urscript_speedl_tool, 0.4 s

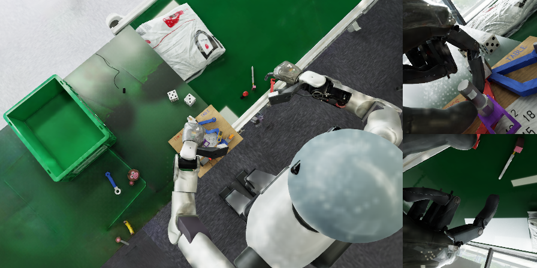R 304 1108 421, -25 97 2, -66 -18 73, 53, tips 95 90 104, 39 160 136, 15 103 70, -4 109 76, -20 105 68. L -5 1148 188, -1 100 3, -18 2 -98, 13, tips 91 -111 95, 40 -132 129, 15 -102 70, -3 -112 70, -17 -107 70. Camera 1236, -1 98 18, 100 1 0

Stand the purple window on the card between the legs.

speedl(in_tool([0.000, 0.000, 0.000, 0.00, 0.00, 0.00]), a=5) # right
rq_move(90) # right
set_thumb([0.000, 0.000, 0.000]) # right
set_index([0.000, 0.000, 0.000]) # right
set_middle([0.000, 0.000, 0.000]) # right
set_ring([0.000, 0.000, 0.000]) # right
set_little([0.000, 0.000, 0.000]) # right
speedl(in_tool([0.033, -0.035, 0.030, 0.01, 0.01, 0.25]), a=5) # left
rq_move(255) # left
set_thumb([0.000, 0.000, 0.000]) # left
set_index([0.000, 0.000, 0.000]) # left
set_middle([0.000, 0.000, 0.000]) # left
set_ring([0.000, 0.000, 0.000]) # left
set_little([0.000, 0.000, 0.000]) # left
